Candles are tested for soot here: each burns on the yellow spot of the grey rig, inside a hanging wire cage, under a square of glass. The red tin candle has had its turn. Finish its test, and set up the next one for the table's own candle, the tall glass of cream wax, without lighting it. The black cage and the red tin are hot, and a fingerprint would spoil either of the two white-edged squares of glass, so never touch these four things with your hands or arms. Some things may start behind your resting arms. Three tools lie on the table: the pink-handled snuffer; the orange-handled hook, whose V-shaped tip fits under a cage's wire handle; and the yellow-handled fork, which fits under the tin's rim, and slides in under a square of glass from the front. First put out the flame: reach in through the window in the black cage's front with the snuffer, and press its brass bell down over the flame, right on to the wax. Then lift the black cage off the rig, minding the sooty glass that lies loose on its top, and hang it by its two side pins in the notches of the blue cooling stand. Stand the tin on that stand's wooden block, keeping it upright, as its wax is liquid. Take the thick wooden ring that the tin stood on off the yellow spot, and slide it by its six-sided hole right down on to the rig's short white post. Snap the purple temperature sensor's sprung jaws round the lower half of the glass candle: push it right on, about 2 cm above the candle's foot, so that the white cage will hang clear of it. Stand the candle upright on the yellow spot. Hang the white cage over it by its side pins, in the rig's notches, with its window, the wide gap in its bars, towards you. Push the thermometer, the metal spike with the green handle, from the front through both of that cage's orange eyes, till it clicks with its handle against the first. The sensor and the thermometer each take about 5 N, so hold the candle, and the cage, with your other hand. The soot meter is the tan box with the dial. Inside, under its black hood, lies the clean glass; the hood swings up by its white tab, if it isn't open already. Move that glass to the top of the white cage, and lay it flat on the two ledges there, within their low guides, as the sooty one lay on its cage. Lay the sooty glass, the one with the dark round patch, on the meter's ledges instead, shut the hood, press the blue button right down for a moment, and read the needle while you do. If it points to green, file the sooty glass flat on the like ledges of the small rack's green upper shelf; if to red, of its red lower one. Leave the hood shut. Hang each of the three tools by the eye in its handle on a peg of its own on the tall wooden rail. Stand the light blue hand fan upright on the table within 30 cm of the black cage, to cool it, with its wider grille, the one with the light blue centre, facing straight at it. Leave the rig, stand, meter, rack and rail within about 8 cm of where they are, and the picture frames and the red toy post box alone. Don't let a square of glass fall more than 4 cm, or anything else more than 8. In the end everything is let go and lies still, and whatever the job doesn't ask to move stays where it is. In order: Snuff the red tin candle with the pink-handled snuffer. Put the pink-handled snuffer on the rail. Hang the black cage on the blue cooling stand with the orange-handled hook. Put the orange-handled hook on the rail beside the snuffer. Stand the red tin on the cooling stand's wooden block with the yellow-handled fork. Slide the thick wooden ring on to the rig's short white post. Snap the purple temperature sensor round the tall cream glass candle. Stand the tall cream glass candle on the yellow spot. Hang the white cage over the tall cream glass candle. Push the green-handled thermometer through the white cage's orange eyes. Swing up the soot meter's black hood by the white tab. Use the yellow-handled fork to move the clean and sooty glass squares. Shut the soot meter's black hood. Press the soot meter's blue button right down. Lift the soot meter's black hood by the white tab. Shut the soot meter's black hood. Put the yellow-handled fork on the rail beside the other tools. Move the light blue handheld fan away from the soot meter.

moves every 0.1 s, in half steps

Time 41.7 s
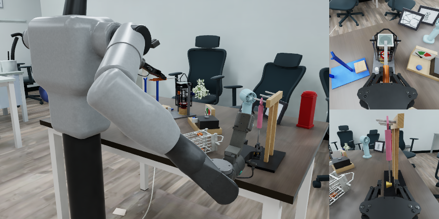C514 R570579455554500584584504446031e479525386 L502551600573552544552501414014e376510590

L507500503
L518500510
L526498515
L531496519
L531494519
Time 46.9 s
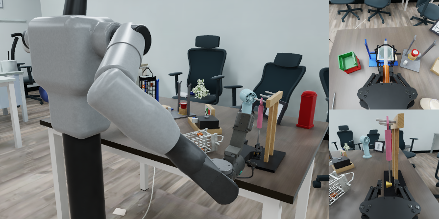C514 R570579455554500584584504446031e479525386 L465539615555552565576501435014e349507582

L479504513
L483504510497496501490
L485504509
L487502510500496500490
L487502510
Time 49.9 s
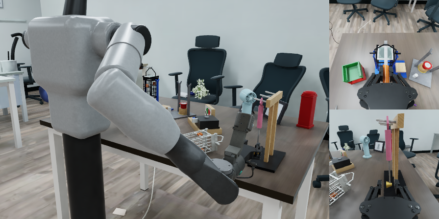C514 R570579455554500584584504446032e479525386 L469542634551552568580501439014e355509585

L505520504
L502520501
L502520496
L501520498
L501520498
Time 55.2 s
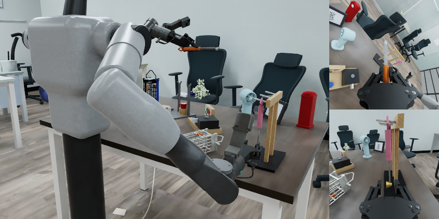C514 R570579455554500584584504446032e478525386 L539512563583533455491428431014e409517584

hold
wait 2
R497496507499500497500
R492492514498500495500
R481480531496496490500
R471472544495496485500
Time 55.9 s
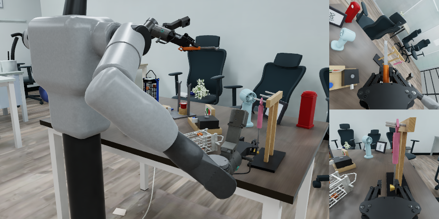C514 R568577460553499585585498447032e477525385 L539512563583532455491428431014e409517585

R468466551495496481500
R466464555495494481500
R469464552494494482500e467510506
R472464551496496479500e466520509
R479462556499498478500
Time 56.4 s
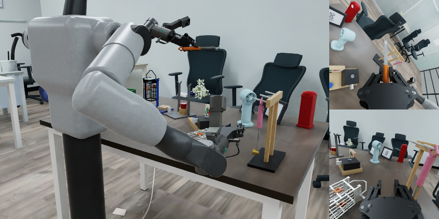C514 R560569474549495587585479451032e470527386 L539512563583532455491428431014e409517585

R479462556499496478500
R480464559499496476500
R483464560500498474500
R488466555503498477500
R489466556503498477500
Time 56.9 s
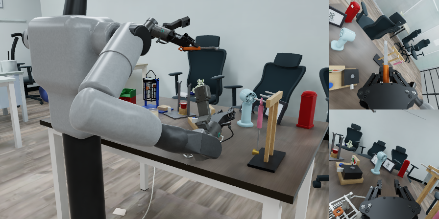C514 R555560488544486589579460454032e467535391 L539512563583532455491428431014e409517585

R490464561502498475500
R492466555503498477500
R492466555504498476500
R490466561503496473500
R490466554501496477500
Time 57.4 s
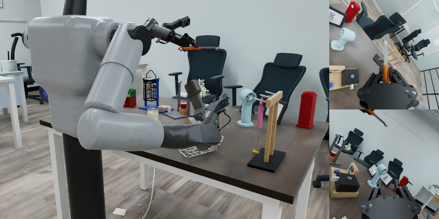C514 R553552503537476590569443456032e468547398 L539512563583532455491428431014e409517585

R493466553501498477500
R490464561503498473500
R490466554504498476500
R492466555503498477500
R490466559503498473500
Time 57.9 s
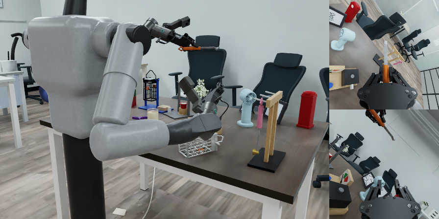C514 R550544518529468590555428457032e471556407 L539512563583532455491428431014e409517585

R490466554504496476500
R490468554503496477500
R490466561502498475500
R493468553501498477500
R493470553502496475500
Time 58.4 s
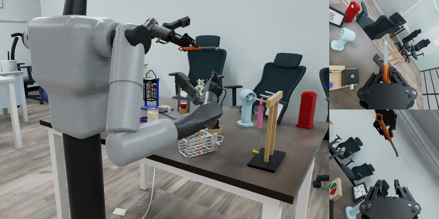C514 R547536532518462591538418458032e478564418 L539512563583532455491428431014e409517585

R490468559503496473500
R490468554503498477500
R488468554501498477500
R488466560503496473500
R489470552503496477500
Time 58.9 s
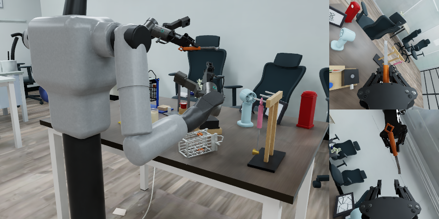C514 R544528546506458590519412457032e487569430 L539512563583532455491428431014e409517585

R482470549506496474500e536506537
R472468551511496470500e538506544
R459470541517494470500
R456476527522492474500
R474490515512494488500
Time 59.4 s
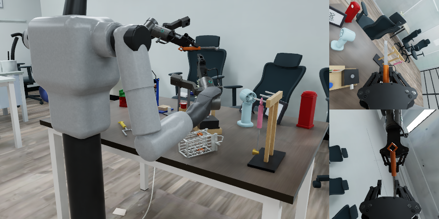C514 R536521556491447584500415447032e492571440 L539512563583532455491428431014e409517585

R475492507510496491500
R468492504516496487500
R468494504515494489500
R479496504509496493500
R483498504507498494500
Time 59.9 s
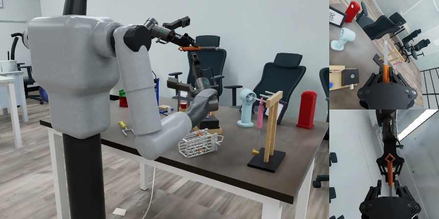C514 R529519556483439578494422438032e493571444 L539512563583532455491428431014e409517585

R484498502507498494500
R486498503507498494500
R486496503507498494500
R488498502506498496500
R490498502505498498500
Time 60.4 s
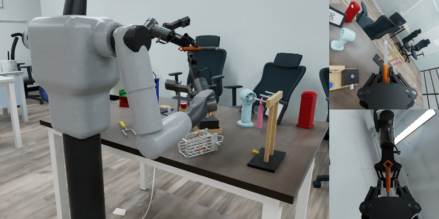C514 R526519556479435573491426433032e494571445 L539512563583532455491428431014e409517585

R490498502505498498500
R493498501
Re509498495
Re509498495
hold
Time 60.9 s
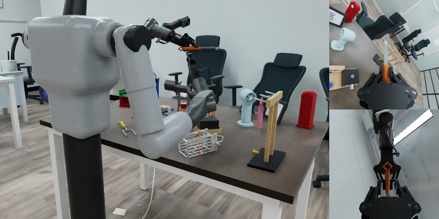C514 R525518557478434572491428431032e495571445 L539512563583532455491428431014e409517585

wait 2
R500498504
R499494508
R497484516
R494478524
R491470527501500498500
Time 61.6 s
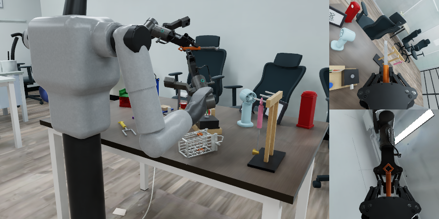C514 R524516561478435572491427432032e495571448 L539512563583532455491428431014e409517585

R490468528
R491474522
R492480518
R495488513
R497490507
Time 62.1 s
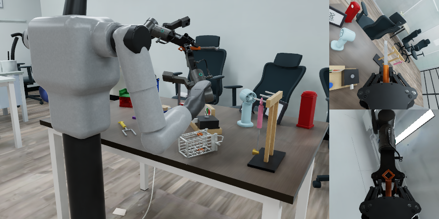C514 R523511565478435572491428432032e496571453 L539512563583532455491428431014e409517585

R498496504500498500469e509498499
R497498501500498500469
R500500500498500499481
R500500500498500499487
R500500500500500500487
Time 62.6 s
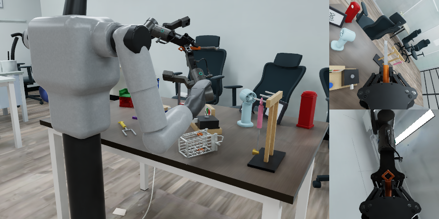C514 R523510566477435572491427432014e497571453 L539512563583532455491428431014e409517585

R500500500500500500487
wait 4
L498500499500500500519
L498500499500500500519
L500500500500500500516
hold
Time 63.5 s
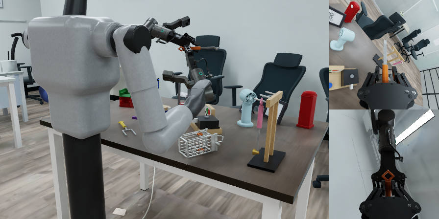C514 R523510566477435572491427432014e497571453 L539512562583532455491428431032e409517585

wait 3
L498500504
hold
L489496506
L480492511
L471488518e470480514
L466486518e465476516
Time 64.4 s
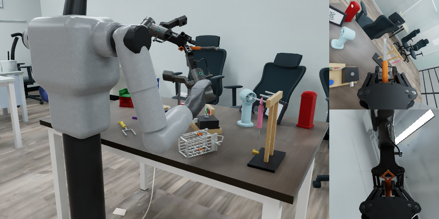C514 R523510566477435572491427432014e497571453 L535510565583532455491428431032e405516586

R502502496501502503490 L469488522
R505502493502502505490 L471488516
R515502485505504513490 L481492509
R523500477507506518490 L490494504
R526504470509508525490 L494496500
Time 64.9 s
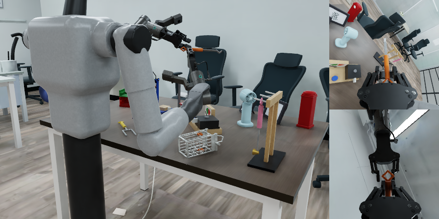C514 R526511562487430570497429429014e492572451 L530509568583532455491428431032e400514588

R533504464511510531490 L497498501e494486504
R536508461512510533490 L498498499e494484504
R537508459511510535490e467502471
R537508459511512535490e473500467
R529508462512510533490
